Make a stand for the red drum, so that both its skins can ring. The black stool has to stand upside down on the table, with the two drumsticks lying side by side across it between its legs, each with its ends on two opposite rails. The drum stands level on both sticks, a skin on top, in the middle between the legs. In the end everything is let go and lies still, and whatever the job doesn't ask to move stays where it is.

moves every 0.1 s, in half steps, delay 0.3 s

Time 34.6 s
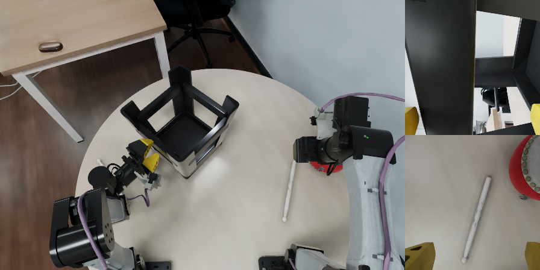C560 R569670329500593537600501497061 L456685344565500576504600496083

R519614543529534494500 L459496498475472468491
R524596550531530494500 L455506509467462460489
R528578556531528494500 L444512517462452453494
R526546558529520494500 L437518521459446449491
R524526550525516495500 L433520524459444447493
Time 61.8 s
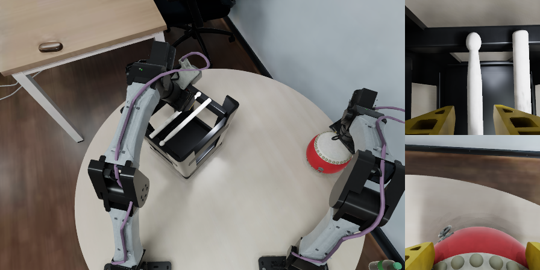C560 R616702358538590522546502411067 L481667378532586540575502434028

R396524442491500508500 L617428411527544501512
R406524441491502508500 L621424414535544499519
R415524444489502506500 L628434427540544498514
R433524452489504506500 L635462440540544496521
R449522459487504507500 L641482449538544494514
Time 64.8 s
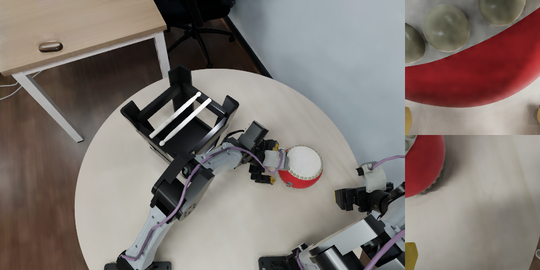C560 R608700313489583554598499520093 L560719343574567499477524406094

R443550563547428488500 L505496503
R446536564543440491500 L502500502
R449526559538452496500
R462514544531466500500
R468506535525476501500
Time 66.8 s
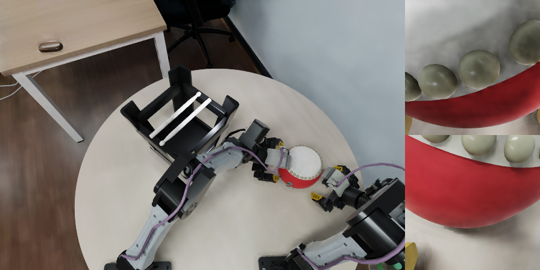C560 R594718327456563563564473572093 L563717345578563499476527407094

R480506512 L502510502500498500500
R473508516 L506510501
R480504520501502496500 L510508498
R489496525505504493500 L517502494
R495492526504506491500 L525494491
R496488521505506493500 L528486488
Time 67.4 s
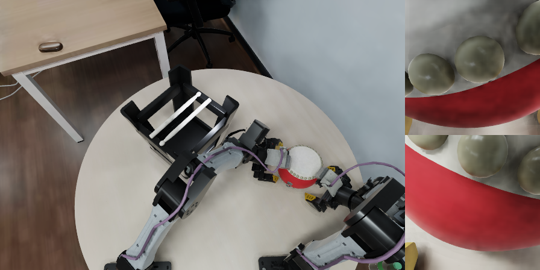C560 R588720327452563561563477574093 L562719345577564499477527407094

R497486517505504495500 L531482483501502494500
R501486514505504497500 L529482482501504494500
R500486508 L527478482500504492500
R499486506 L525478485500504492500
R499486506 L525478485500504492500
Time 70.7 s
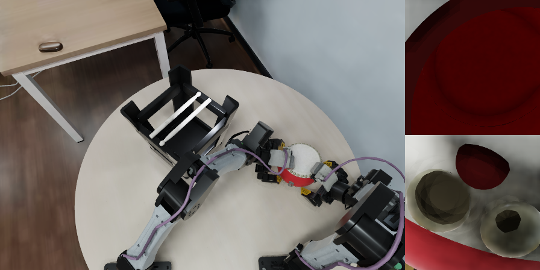C560 R586717331457564564564472571094 L565719344577564501480526405094

R489470498499498506500 L504428481501506496500
R491476498499498506500 L505436483501506496500
R491484498499498506500 L505442483501506496500
R492488500499498506500 L507446484503506495500
R492490500499498506500 L507450484503506495500
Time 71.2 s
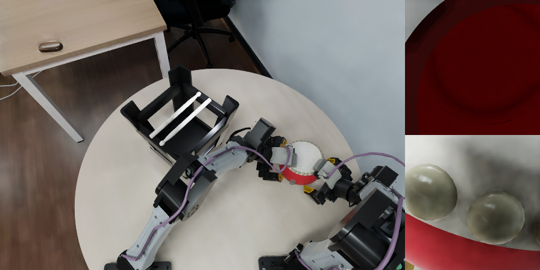C560 R586711331457564564564472572094 L565714344577564500479525405094

R494490501499498506500 L507450484503506495500
R494490501501498506500 L507448484503506495500
R494490501501498506500 L507448486503506495500
R494490501501498506500 L507448486503506495500
R494490501 L507448486505506493500
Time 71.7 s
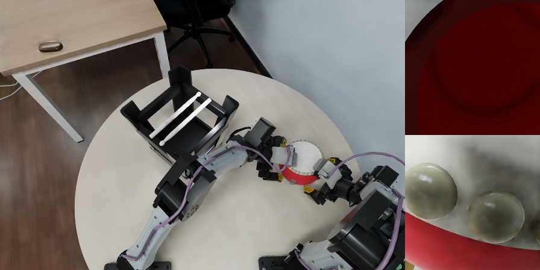C560 R586711331457565563564473572094 L565714344576565500479524405094

R494490501 L509450486505506493500
R494490501 L509450486505506493500
R494490501 L509450486505506493500
R494490501 L509450486505506493500
R494490501 L509450486505506493500
R500500500500500500500 L500500500500500500500
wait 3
R496498501500498502500 L505490493502504498500
R493498504501498504500 L510482488503506493500
R491496504501498506500 L511478485505508493500
R489496504502496508500 L514474481504508491500
R489496504502496508500 L514474481504508491500
R489496504502496508500 L512474481504508491500
R489496504502496508500 L512474481504508491500
R489496504502496508500 L512474481504508491500
R488496502502496508500 L512474481505508493500
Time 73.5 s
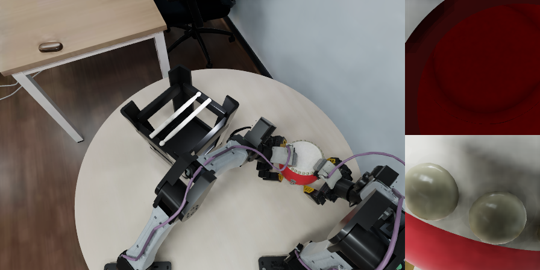C560 R586711331457565563564473572094 L565714344576565500479524405094

R486496503502496508500 L512474481503508493500
R486496503502496508500 L512476481503508493500
R486496503502496508500 L512474481503508493500
R486496503502496508500 L512474481503508493500
R488496502502496508500 L512474481503508493500
R486496503502496508500 L512474481503508493500
R486496503502496508500 L512474481503508493500
R486496503502496508500 L512474481503508493500
R486496503502496508500 L512474481503508493500
R486496503502496508500 L512476481503508493500
R488496502502496508500 L512474481503508493500
R486496503502496508500 L512474481503508493500
R486496503502496508500 L512474481503508493500
R486496503502496508500 L512474481503508493500
R486496503502496508500 L512474481503508493500
R486496503502496508500 L512474481503508493500
R486496503502496508500 L512474481503508493500
R486496503502496508500 L512474481503508493500
R486490503502496508500 L511468482503508493500
R486484503502496508500 L509458482503508493500
R484474503502496508500 L507444482503506493500
R484462503502496508500 L503428483503506493500
R480444504502494508500 L499406484503504493500
R478434504500494508500 L493392485503504495500
R473424506500492508500 L487382484503502495500
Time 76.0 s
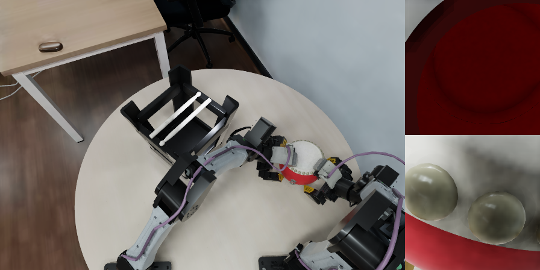C560 R586710331457565563564472572094 L565713344576565500479524405094

R468420504500492508500 L480378484501502496500
R462414502498492509500 L474374481501500496500
R457408501498492511500 L469370480
R453404499496490511500 L465366479499500494500
R449402500496490511500 L461366477499498494500
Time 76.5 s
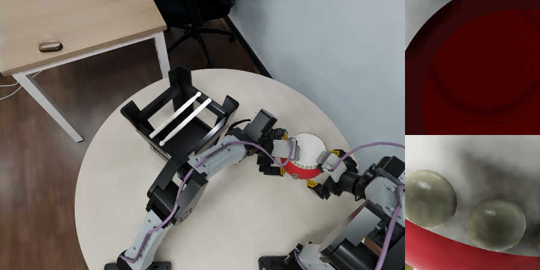C560 R585698332457565563562470573094 L563700345576565503482526405094

R443402499496490511500 L454368477
R438404496494490511500 L450370475499498496500
R436406497494490511500 L448372476499498494500
R432408496494488511500 L444376475499496494500
R428410496494488511500 L440380475499496494500
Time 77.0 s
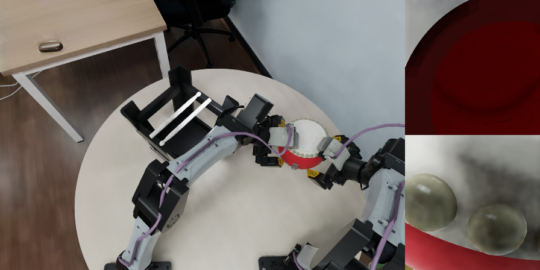C560 R579680334454564561558469576094 L556682345576565507486527405094

R426412497494488511500 L438382476499496494500
R422414499494486509500 L434386479499496494500
R421416502496486509500 L432388479501496494500
R415422505496484509500 L427394482501494494500
R411426506494484511500 L425400485501494494500
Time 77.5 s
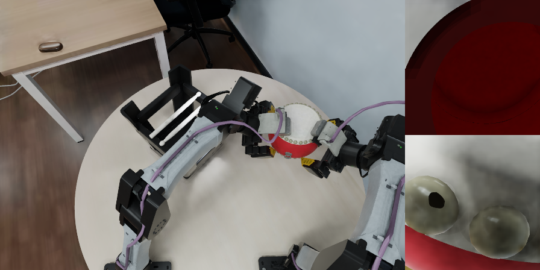C560 R568662335450564558553470579094 L545664345575565512493526404094

R408434511494484511500 L422408489502494491500
R405438513494482511500 L419416492502494491500
R402446518492482512500 L418424496502494491500
R402448520494482511500 L416428499502494491500
R400454522494482511500 L415434503504494489500
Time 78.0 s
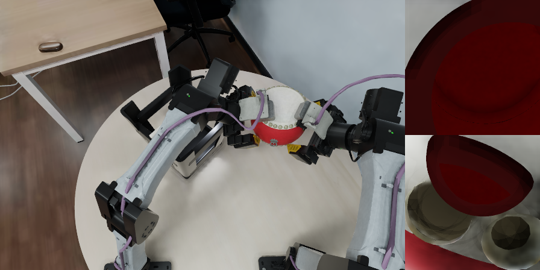C560 R554648338446565554546469583094 L530649346573566518501525403094

R397460525494480511500 L415442505504494489500
R395468527494480511500 L412448510506494489500
R394474532496482509500 L411454514506494489500
R393482536498482509500 L412464518506494489500
R392484540500482508500 L411468522508492488500
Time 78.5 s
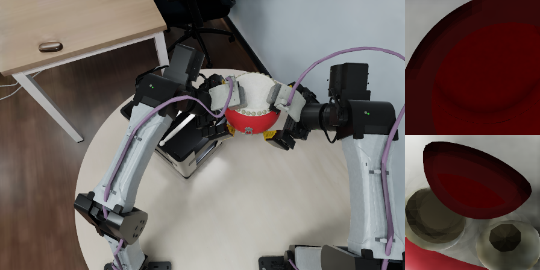C560 R536640343440565546537472588094 L512641348569567525511524404094

R390490543502482510500 L411476526508492488500
R389496545504482509500 L412480528508494488500
R389502545504484509500 L412490530508494490500
R389504547504484509500 L413500534506494491500
R392506549506484511500 L415512536504494491500
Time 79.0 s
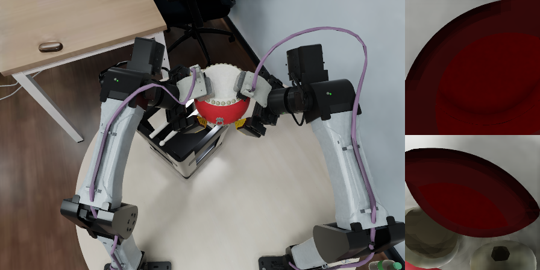C560 R518639350436567539529474592094 L493640353568567530519524405095

R395506548508484511500 L418524539502494491500
R403508544508486511500 L426536538498496490500
R410516541508488509500 L434548536494496489500
R424522536508490509500 L447558531492496489500
R433524532510490508500 L457560527492496489500
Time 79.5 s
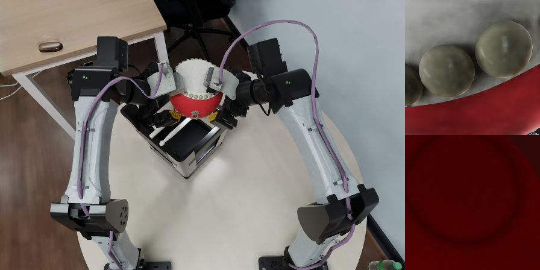C560 R502644358433567533523476594094 L477639359566565538523531408095

R446526525512492508500 L470560522494498489500
R451526520512490510500 L473560518494496491500
R454522515515490511500 L478556511494496493500
R458510513515490511500 L481542506496496493500
R459490510519490512500 L482524502500494492500
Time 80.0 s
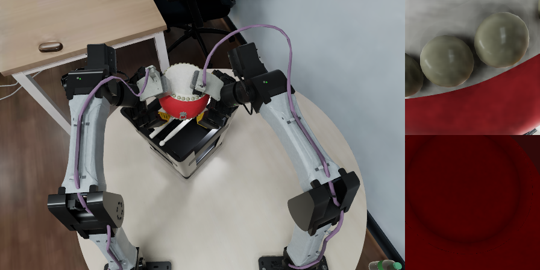C560 R495654362434569531522479595094 L469649363567565537524529407095

R460476506519490514500 L484510499500494492500
R460468504519488514500 L483500497500494492500
R462460502519488514500 L485492495498494492500
R463458499517488513500 L486492491498494492500
R463458497517488513500 L486492491496494493500
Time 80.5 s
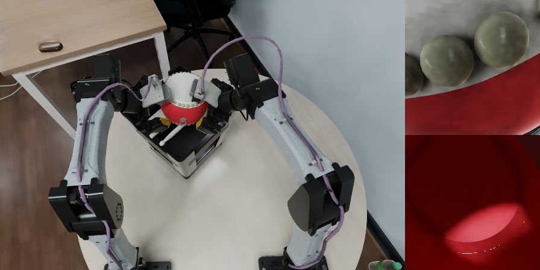C560 R494663364435570530523480595094 L469658365567565536523528407095

R463458497517488513500 L486492491496494493500
R463458497517488513500 L486492491496494493500
R463458497517488513500 L486492491496494493500
R463458497517488513500 L486492491496494493500
R463458497517488513500 L485492489496494493500
R463458497517488513500 L485492489496494493500
R463458497517488513500 L485492489496494493500
R462460495515488513500 L485494489494494493500
R462460495515488513500 L485494489494494493500
R500500500500500500500 L500500500500500500500
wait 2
R494494501 L494500499
R490492502505496503500 L492498500
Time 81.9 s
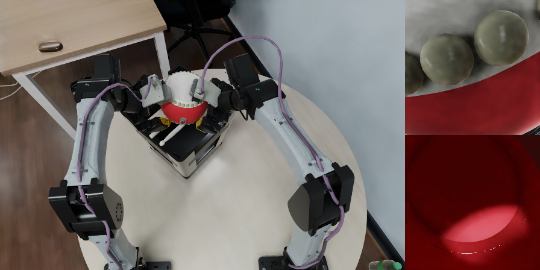C560 R494663364435570531523480595094 L469657365567565537523529407095

R488490502505496503500 L492498500497496496500
R488490502505496505500 L490498500497496496500
R480482500505496505500 L487504498497496495500
R469476498505494505500 L485508499497498495500
R463474497505494505500 L479512498497498495500
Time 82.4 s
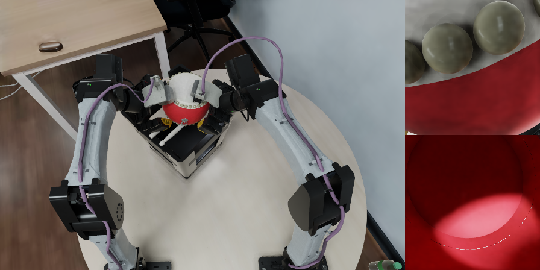C560 R495664364437571530524481595094 L470658365567565536521531407095

R455474499505494505500 L471516498495496495500
R449476500506492507500 L465520497495496495500
R447482501506492507500 L464526495493494495500
R455486499504492507500 L472526493491494494500
R461484500504492507500 L478522494491494496500
R464480501506492509500 L481516496491496496500
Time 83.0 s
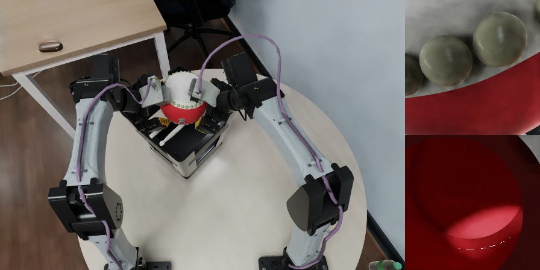C560 R493662364438572531525481595094 L468657366567564538520533408095

R466478503508492511500 L483514495491496496500
R466478503508492511500 L483514495491494496500
R466478503508490509500 L483514495491494496500
R468480502508492509500 L485514495491494496500
R470480502506492509500 L487514495489494496500
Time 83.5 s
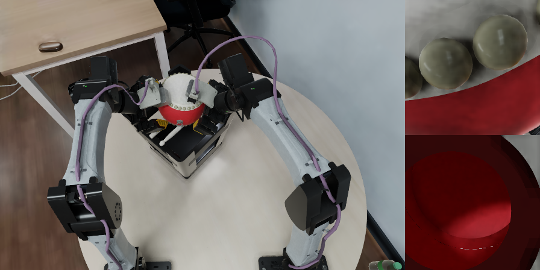C560 R492663363438573530525482595094 L467659366568564537519533408095

R472480502506492509500 L489514494489496496500
R472480502506492509500 L489514494489496496500
R472482502506492509500 L489514494489496496500
R472480502506492509500 L489514494489494496500
R472482502506492509500 L489514494489494496500
R472482502506492509500 L489516494489494496500
R472480502506492509500 L489514494489494496500
R472482502506492509500 L489514494489494496500
R472482502506492509500 L489514494489494496500
R472484502506492509500 L489524494489494496500
R472488502506492509500 L489532496489494496500
R470492502506492509500 L489542496489494496500
R470498502508492509500 L489544494489496496500
R470502502508490509500 L490542492491496498500
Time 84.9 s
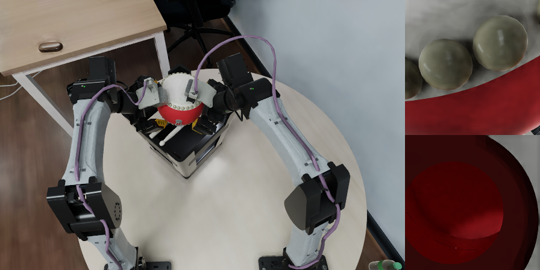C560 R492663363438573530525482595094 L466659366568563538520533408095

R472504504508492509500 L492538489491496498500
R473496506510492508500 L492530491493496497500
R471492506510492510500 L492520491495496497500
R473488506510492510500 L492514489496496499500
R472490504510492510500 L493516487494496499500
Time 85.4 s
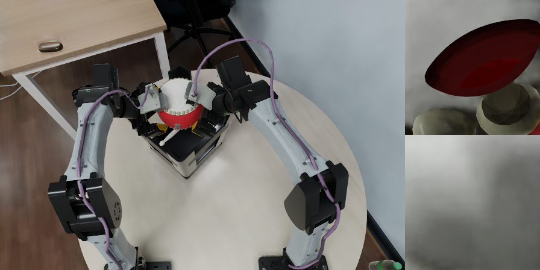C560 R491666363439573529525483595094 L466666366568564536521531407095

R474488503508492511500 L493514485492496500500
R476486501508492509500 L493514485492496500500
R476486501508492509500 L494512483492498500500
R476486501508492509500 L494512483492498500500
R476486501508492509500 L494512483490498500500
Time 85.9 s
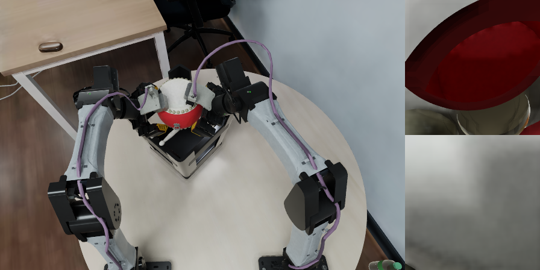C560 R491667364438573530525482595094 L465667367568562538522532408095

R478486500508492509500 L494512483490498500500
R478486500508492509500 L494512483490498500500
R478486500508492509500 L494512483490498500500
R478486500508492509500 L494512483490498500500
R478486500508492509500 L494512483490498500500
R477486499508492509500 L494512483490498500500
R477486499508492509500 L494512483490498500500
R477484499508492509500 L494512483490498500500
R477484499506492509500 L494512483490498500500
R479484498506492509500 L496512482490498500500
R487484498506492509500 L489506486490498500500
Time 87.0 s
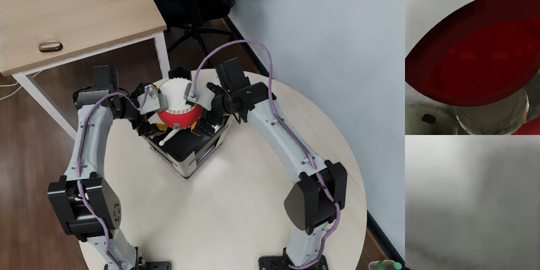C560 R491667364438572530525482595094 L465667367568562538522533408095

R496484499506492509500 L482500489490498500500
R506484501506492509500 L473492495490498500500
R519480504507492507500 L465486501492498500500
R534476505507496505500 L460484506492498500500
R546474505505498505500 L454486505491496498500
R558468503 L445490499490494500500
R566460505506504501500 L438494488488494500500
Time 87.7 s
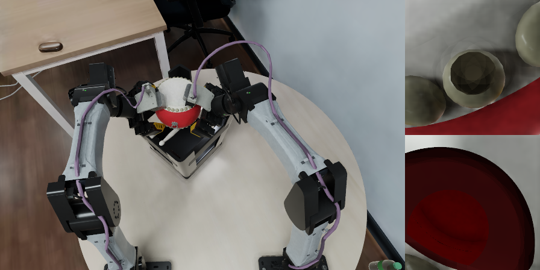C560 R490667363435571528522482596094 L463664367568563537520533408095

R577450507506508499500 L432500475484492501500
R588448513505512495500 L424506467480492502500
R603442516507518493500 L422518457475490505500
R613442514506520491500 L421528451473490508500
R615444501504520489500 L425536444471492508500
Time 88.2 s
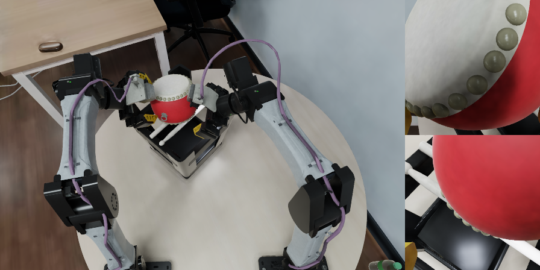C560 R492662359429567522514483598094 L459654368572557540519539410095

R611444494503520487500 L427538441471492508500
R606456489502520487500 L435536444473492508500
R602466488499520486500 L442536446473492508500
R591480494497520486500 L454534452473492508500
R580488502499520486500 L461534457473492508500
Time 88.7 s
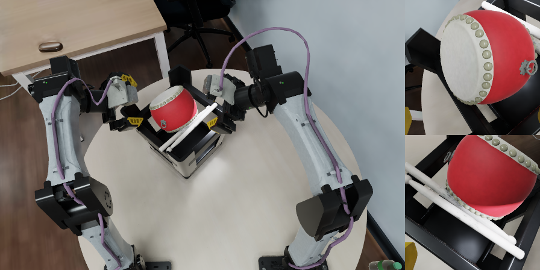C560 R502650356428565523514481597094 L450651363572557541520539410095

R569500510499520486500 L466532464475492507500
R562504516499520486500 L467532468475492507500
R559504521502520487500 L467530470477490507500
R560502525502522487500 L467530470477490507500
R559502527503522487500 L466530472475490507500
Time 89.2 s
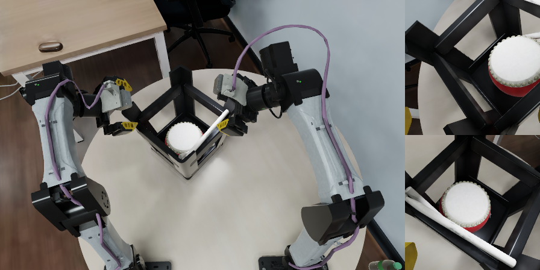C560 R507645351428566522513482597094 L447651360572557539519538410095

R560502526502522487500 L472530473477492507500
R552502524503520487500 L481528477479494508500
R536502515504516489500 L491524484485498507500
R520506508502510489500 L494518491489498506500
R511506506501506494500 L495514495493500504500
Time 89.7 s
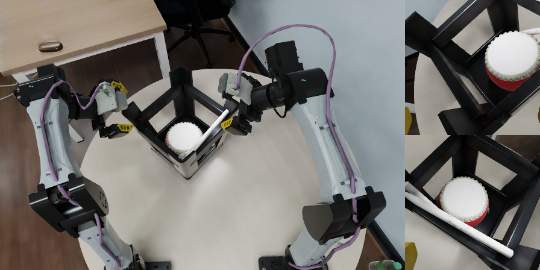C560 R511645353429566524517482597094 L444652358570559539522534409095

R507508507497504496500 L498508498
R503508505 L498506502
R501506504 L499504504
R499504504 L499502506
R498504502 L499502506
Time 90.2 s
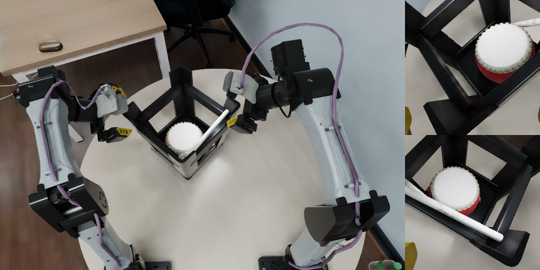C560 R515645354434569529520479596094 L443655356568564536521529407095

R498504502 L499500504
R496504503 L501498504
R496504503 L500494502
R498504502 L500494502
R498504502 L500494502
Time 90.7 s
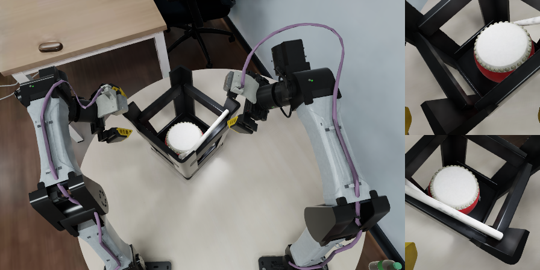C560 R515645354434569529521479596094 L443656356568564535521528406095

L500496502
hold
hold
hold
R521510481505500503500
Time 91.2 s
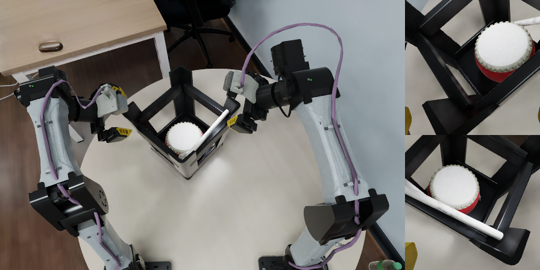C560 R515645354434569529521480596094 L443655356568564535521529407095

R544520465509500504500
R558544454523502512477
R557542458545500519477
R537560472565498528461 L536490505492488502482
R522570496580496531473 L569484508483478506482
R500580510588492531468 L604482509473466510469
R486576521594492530481 L622476506468458513477
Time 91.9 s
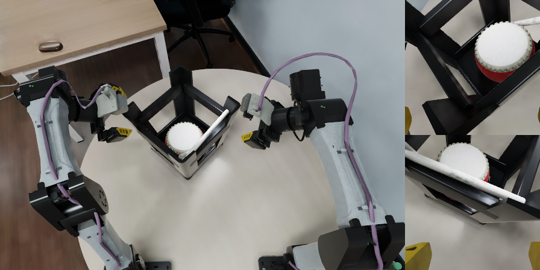C560 R526659345432566533528481594065 L443655356568564535522528407090

R463564520595490528490 L614484507466446513467
R449560512599490525500 L602496512466438513478
R428560498594490522500 L597510515468432513484
R409566486588490521500 L597514515472428512495
R401550483581492518500 L597514513478426511500
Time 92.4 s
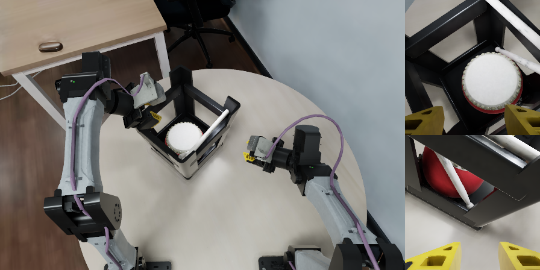C560 R527684342424541550533457584027 L467652357561573532532514406039

R402530487577496517500 L594512511483424508500
R414504499568502515500 L584516513489426506500
R426484509558506515500 L575522515491428504500
R453460518548510513500 L551530520495438505500
R481440526539512512500 L532540526497448505500
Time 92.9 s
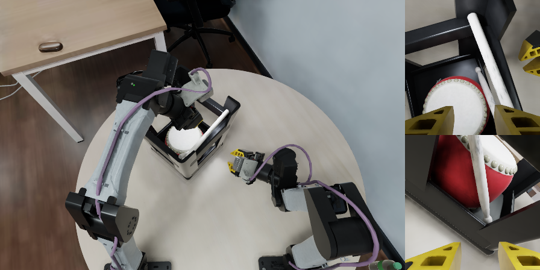C560 R514702341418524551529441575027 L492656355545583533558500419029

R497438525533512510500 L510538529501462504500
R501458516522510508500 L497532527505472503500
R504478507511508504500 L497518525507482503500
R503484504509508502500 L498506521509486502500
R503486504507506503500 L498496519511490502500
